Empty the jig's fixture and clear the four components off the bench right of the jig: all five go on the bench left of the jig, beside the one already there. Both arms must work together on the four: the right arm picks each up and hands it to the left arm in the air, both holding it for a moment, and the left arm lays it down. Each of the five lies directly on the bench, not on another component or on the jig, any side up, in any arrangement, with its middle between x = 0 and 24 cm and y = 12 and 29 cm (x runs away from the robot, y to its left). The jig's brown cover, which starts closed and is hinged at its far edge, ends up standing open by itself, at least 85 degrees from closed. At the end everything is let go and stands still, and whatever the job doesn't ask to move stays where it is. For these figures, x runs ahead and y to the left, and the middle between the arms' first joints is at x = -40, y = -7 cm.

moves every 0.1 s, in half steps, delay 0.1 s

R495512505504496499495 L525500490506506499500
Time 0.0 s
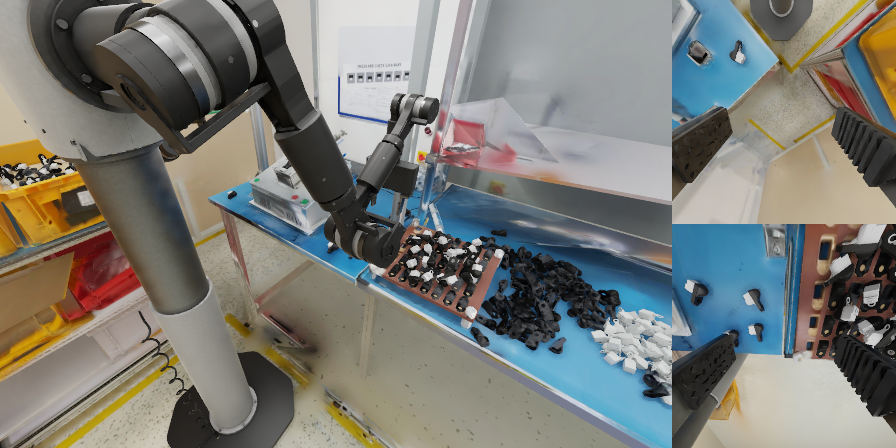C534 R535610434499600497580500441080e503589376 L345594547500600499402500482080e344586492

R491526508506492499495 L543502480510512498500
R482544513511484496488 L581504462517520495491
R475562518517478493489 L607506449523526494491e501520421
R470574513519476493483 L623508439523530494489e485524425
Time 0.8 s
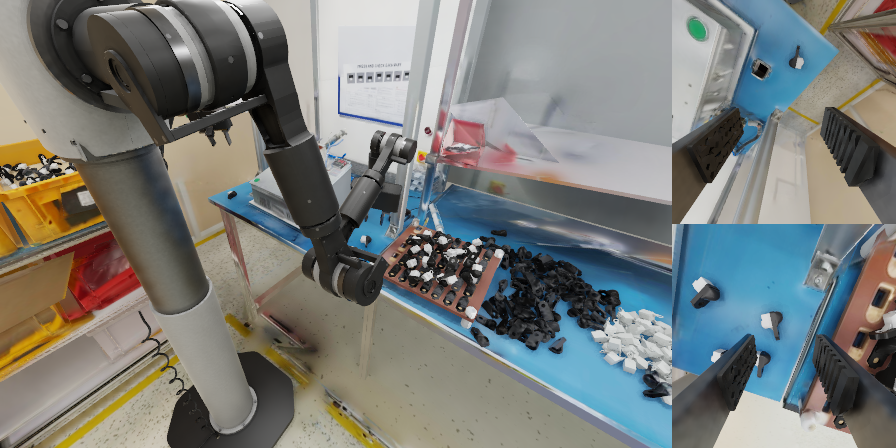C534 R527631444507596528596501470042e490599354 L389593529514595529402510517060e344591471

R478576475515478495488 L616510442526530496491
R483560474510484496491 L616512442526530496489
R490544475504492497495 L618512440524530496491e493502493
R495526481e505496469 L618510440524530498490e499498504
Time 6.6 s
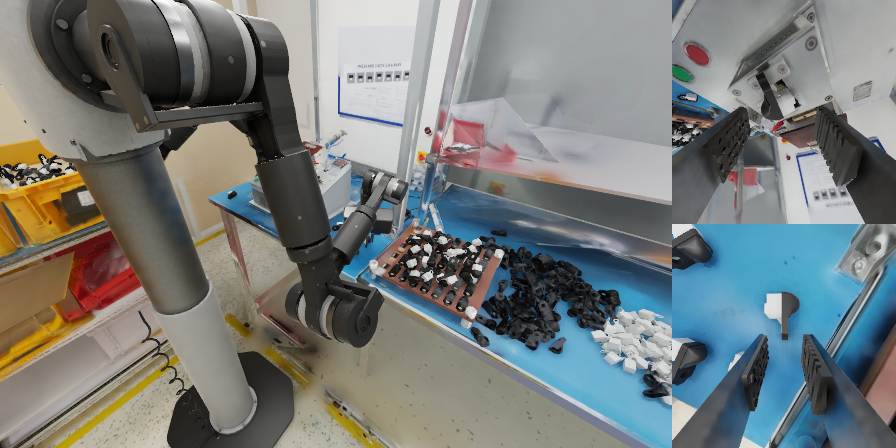C534 R523643440507592538599499484027e487600336 L448596501555576535466482592051e341592468

hold
hold
L511514504501500504500
L524528508505500507500
L521526507
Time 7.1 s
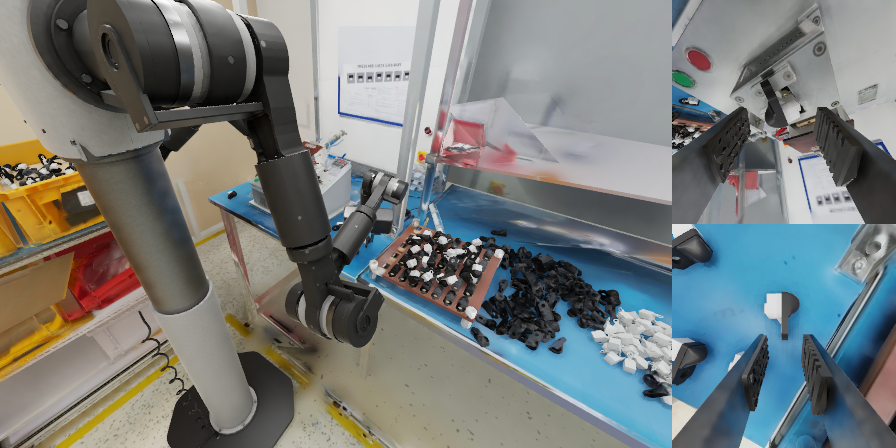C534 R523643440507592538599499484027e487600336 L450600502553577536466480592051e342592467

L515518506
L511518506
L512518508
L505508505500498500460
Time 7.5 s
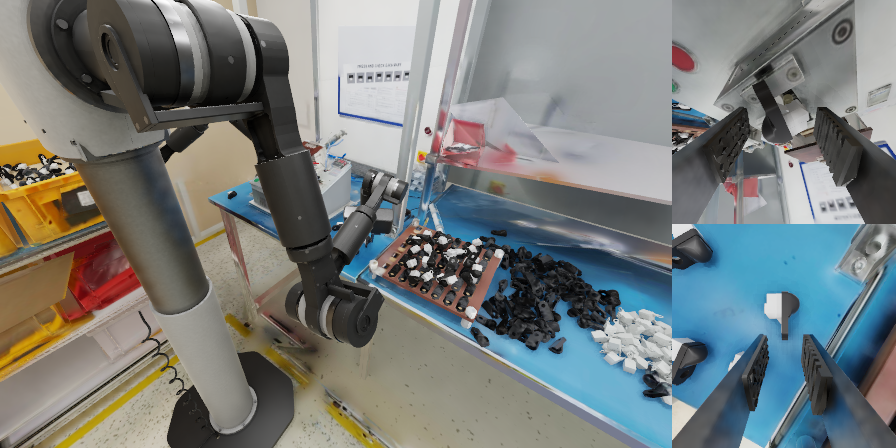C534 R523643440507592538599499484027e487600336 L453603502552577537467479592051e343591468

L500502502500498500460
L500502500500500500464
L500500500500500500465
L500500500500500500465
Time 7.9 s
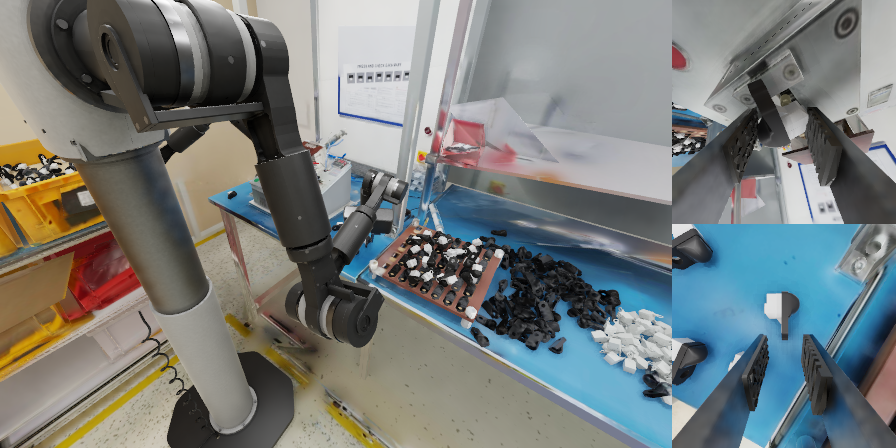C534 R523643440507592538599499484027e487600336 L453603503552577537466479592036e343591468

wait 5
L491480497
L483458495
L457466523498494500490
L434480554496488503490
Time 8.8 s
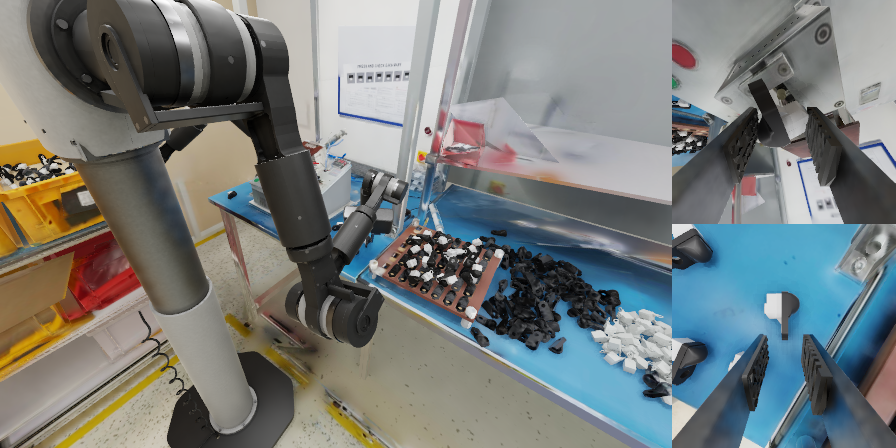C534 R523643440507592538599499484027e487600336 L447597505551578537464480591036e342591469

L421494572494484503490
L416500581494484501490e468516501
L412504582494484501490e471516495
L412508578492482501490
